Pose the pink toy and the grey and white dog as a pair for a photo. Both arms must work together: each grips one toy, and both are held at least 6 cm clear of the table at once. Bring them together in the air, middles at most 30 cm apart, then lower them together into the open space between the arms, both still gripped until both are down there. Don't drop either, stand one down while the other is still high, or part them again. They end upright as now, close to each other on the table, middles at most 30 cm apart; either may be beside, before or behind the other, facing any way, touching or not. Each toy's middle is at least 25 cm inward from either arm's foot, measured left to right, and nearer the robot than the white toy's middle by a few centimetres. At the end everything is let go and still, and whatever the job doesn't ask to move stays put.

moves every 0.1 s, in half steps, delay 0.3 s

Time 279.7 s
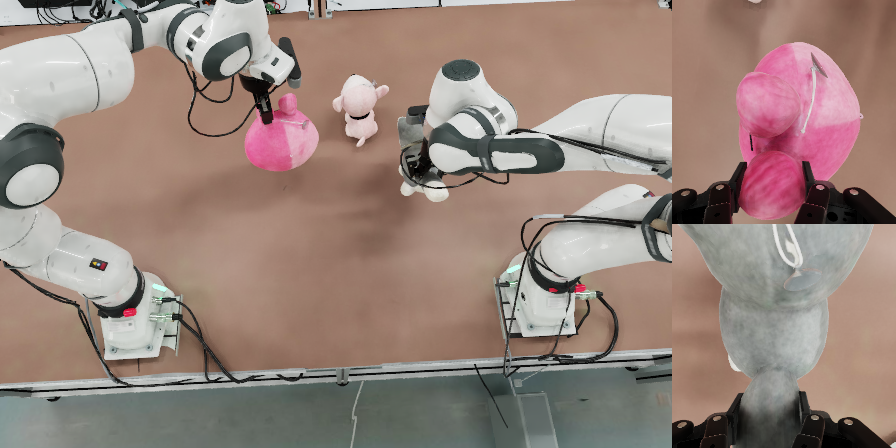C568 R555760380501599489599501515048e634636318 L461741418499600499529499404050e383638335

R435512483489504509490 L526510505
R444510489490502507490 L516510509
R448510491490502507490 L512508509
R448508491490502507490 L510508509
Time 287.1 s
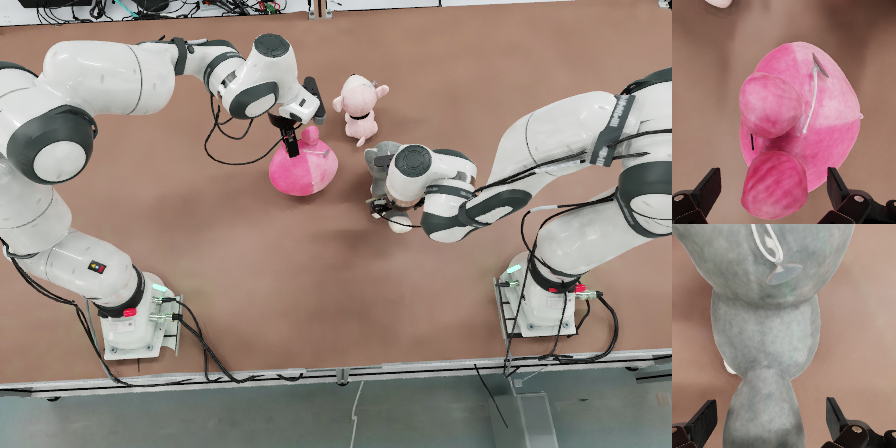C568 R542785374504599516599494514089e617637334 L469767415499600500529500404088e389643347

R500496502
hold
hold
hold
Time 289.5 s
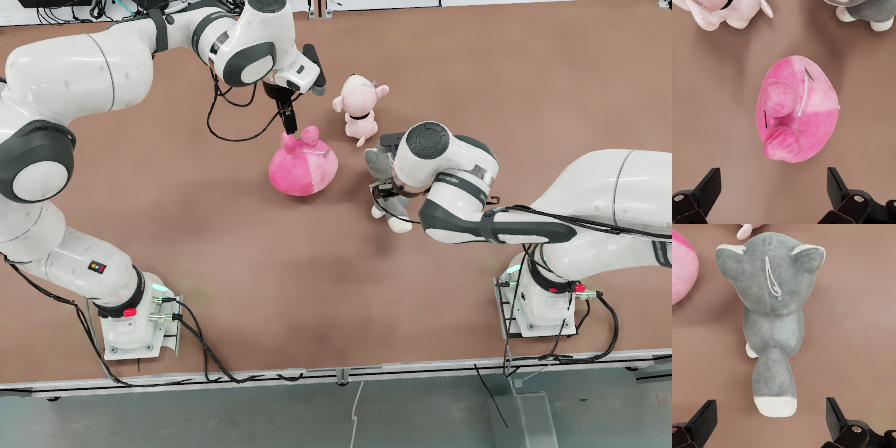C568 R542753370502598520599495513089e638640306 L470741416499600499529499404088e386639338

R496506500 L494502496
R498504502 L496504498
R500500504 L500504500
R502498504
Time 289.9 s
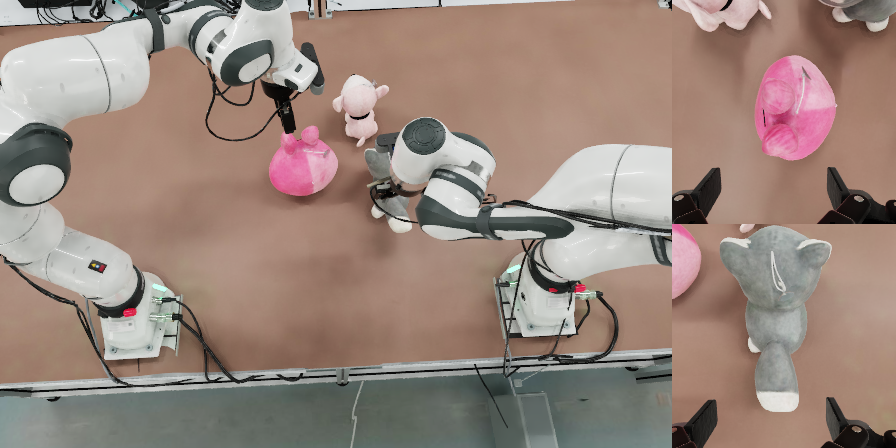C568 R541753369503599517599494514089e637639308 L469740415499600499529499404088e385639337

R502496504 L504502504
R502496504 L504500504
R502496502 L504500504
R502498502 L504500504
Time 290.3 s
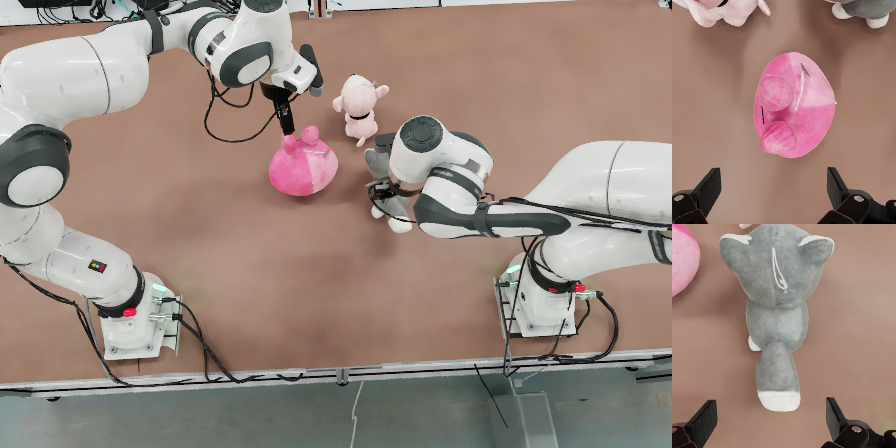C568 R540754369503599516599494514089e636639309 L469740415499600499529499404088e385639336

R504498502 L504500502
R504498502
R504498502
R504498502
R504498502
R504498502
R504498502
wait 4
R504502500
R504504500
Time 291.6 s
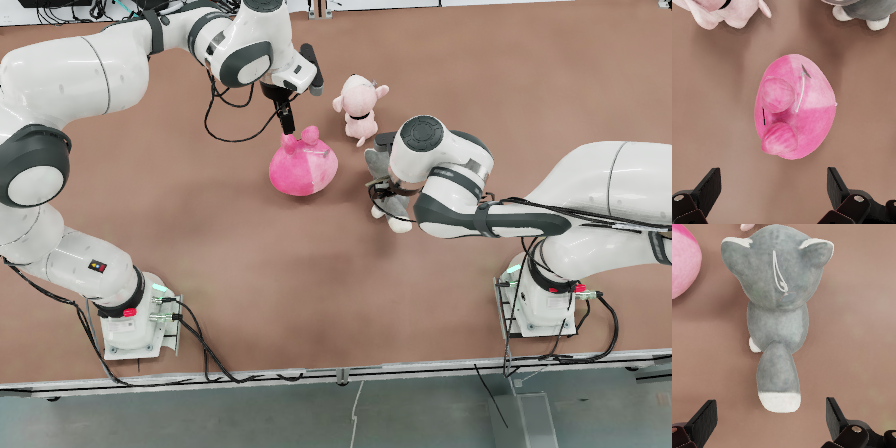C568 R540753369503599517599495514089e636639308 L469740415500600499529499404088e385639336

R504502500
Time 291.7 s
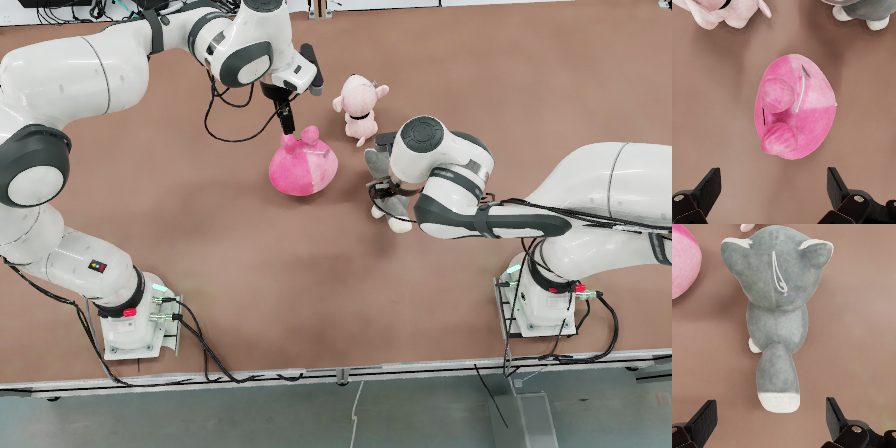C568 R540753369503599517599494514089e636639308 L469740415500600499529499404088e385639336

done
